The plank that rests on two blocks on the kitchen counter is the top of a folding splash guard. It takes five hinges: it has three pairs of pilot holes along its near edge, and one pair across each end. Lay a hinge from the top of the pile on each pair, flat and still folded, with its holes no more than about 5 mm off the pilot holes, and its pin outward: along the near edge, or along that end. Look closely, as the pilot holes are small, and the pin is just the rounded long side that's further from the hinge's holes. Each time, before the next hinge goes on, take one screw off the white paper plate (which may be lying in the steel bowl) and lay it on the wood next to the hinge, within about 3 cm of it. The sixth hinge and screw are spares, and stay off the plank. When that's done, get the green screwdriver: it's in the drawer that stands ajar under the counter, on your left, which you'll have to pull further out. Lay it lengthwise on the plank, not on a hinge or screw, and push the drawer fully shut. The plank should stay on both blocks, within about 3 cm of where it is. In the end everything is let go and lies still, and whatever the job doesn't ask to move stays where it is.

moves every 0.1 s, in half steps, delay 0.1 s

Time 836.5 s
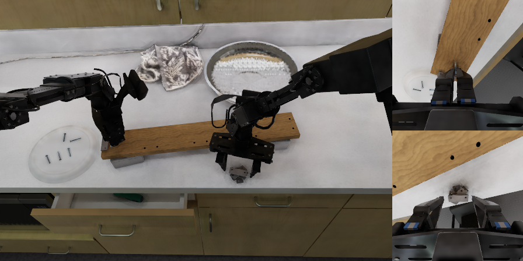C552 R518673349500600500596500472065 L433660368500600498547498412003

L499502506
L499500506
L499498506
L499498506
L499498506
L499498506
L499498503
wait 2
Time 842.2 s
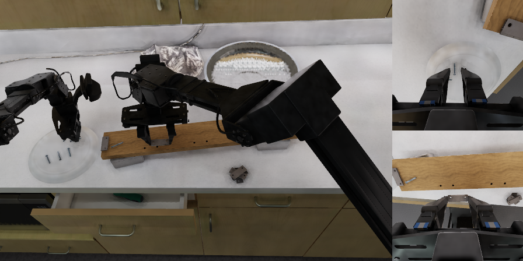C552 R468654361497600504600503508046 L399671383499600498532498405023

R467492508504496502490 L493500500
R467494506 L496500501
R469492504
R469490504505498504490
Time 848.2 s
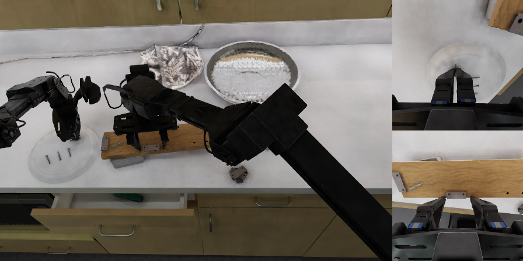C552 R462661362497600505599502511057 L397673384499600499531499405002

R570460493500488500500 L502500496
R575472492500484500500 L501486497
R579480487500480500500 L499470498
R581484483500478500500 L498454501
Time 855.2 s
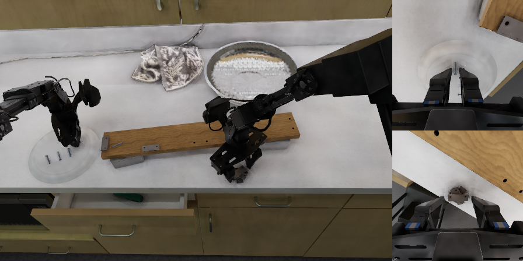C552 R519675349500600500579500561062 L399673379499600499538499407016

L500508500
L500506500
L500506500
L500506500
L500506500
L500506500
L500506500
L500506500
L500502500
L500498500
L500498500500500500493
L500500500500500500493
hold
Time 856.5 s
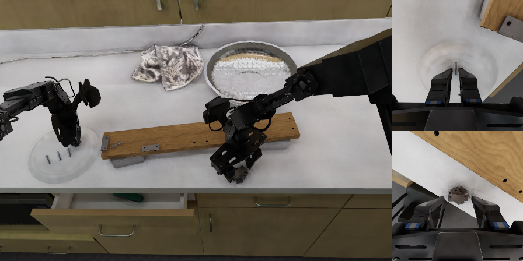C552 R519675349500600500579500561062 L398673379499600500538500407011

hold
hold
hold
L499502496498500501492
L499500498498500501492
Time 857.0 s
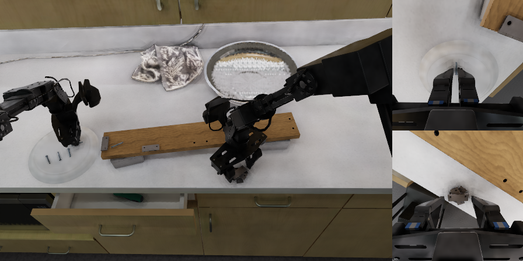C552 R519675349500600500579500561062 L398673379499600500538500407005

hold
hold
hold
L501476502
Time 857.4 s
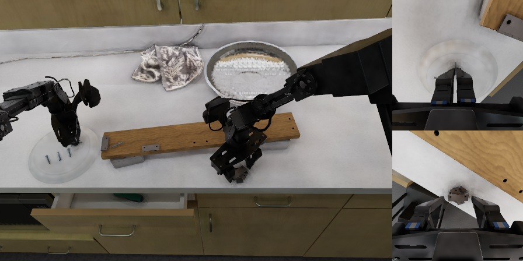C552 R519675349500600500579500561062 L398673379499600499538499408002

L501450502
L514410503
L526370509
L550384512507500500498
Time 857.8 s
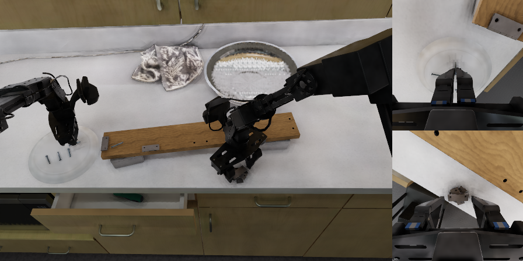C552 R519675349500600500579500561062 L398667377499600496539496408002

L576416508506502501498
L593442504
L569456505504504499498
L567466505507504500498
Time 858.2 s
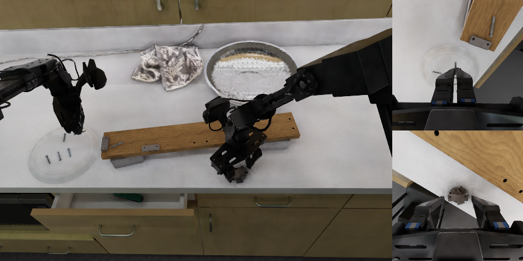C552 R519675349500600500579500561062 L409656376499600496539497408002

L573474503
L586474504
L573474507504504499498
L573476507504504499498
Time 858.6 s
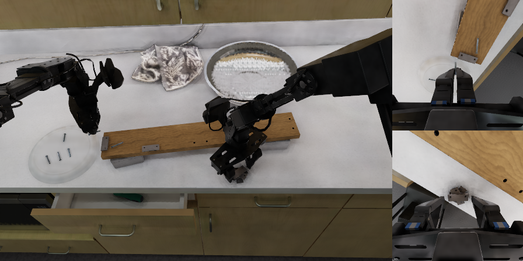C552 R519675349500600500579500561062 L420655375499600496540497408002

L577476505
L584476505507500500498
L597476503507502500498
L600476504507504500498
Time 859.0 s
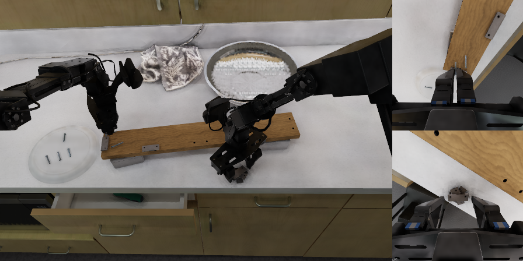C552 R519675349500600500579500561063 L432655374499600496541497409002

L574476505506504498498
L565476506506504498498
L566476508506500498498
L567480509506500498498
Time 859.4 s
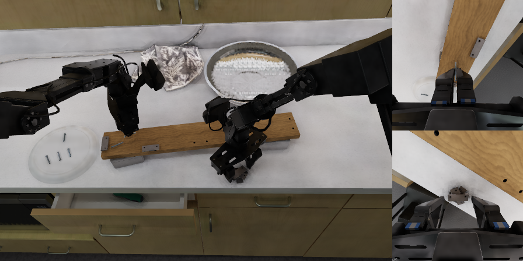C552 R519675349500600500579500561063 L444655372499600496540497408002

L571484507506504498498
L549490505
L535502505
L527512508
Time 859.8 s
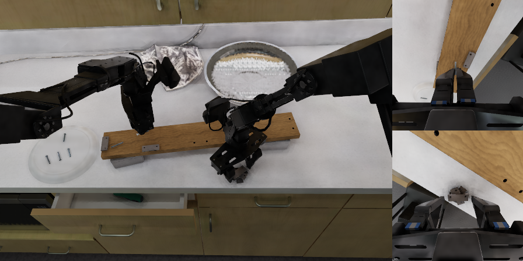C552 R519675349500600500579500561063 L453654372499600497540498408002

L525510507
L523510506
L520510508
L517508507
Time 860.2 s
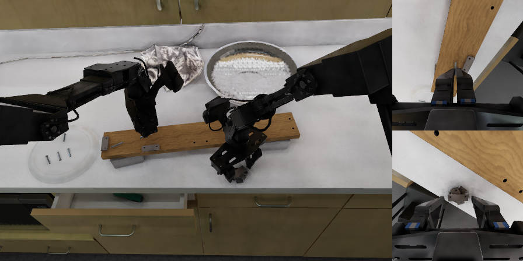C552 R519675349500600500579500561063 L454657372499600497540498408002

L516508509
L516510509
L516506509
L516504506
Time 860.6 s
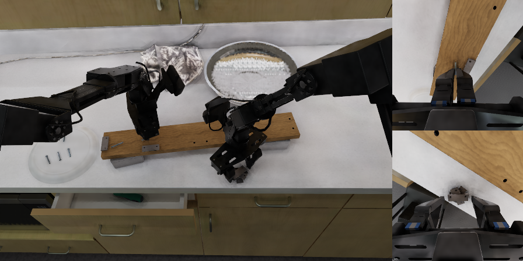C552 R519675349500600500579500561063 L454660372499600497540498408002

L516504509
L515502507
L515498507
L515494507
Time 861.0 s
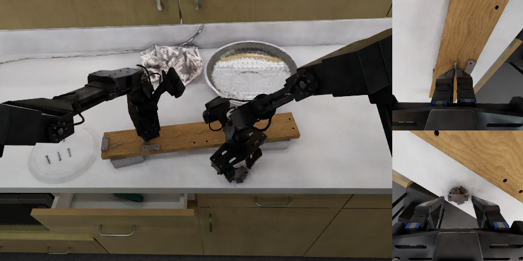C552 R519675349500600500579500561063 L454661372499600497540498408002

L515494507
L515494507
L515494507
L512496504
L507496503
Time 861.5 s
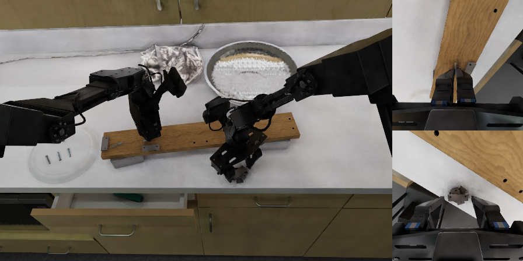C552 R519675349500600500579500561063 L456661373499600498539499408002

L502498503
hold
hold
hold
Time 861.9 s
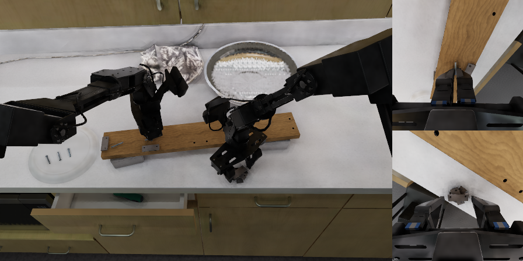C552 R519675349500600500579500561063 L456661373499600499539499408002

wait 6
R503500501500500500472 L500500500500500500514
R500500500498500501472 L500500500500500500505
R500500500501500502484
R502500499500500500490
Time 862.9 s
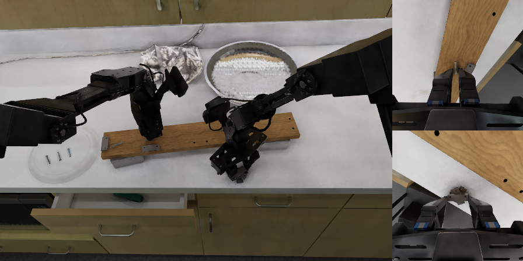C552 R519675349500600499579500561045 L456661373500600499539499408007

R503500501500500500490
R502500499500500500490
R503500501
L499500498498500501507
L500498500500500500507
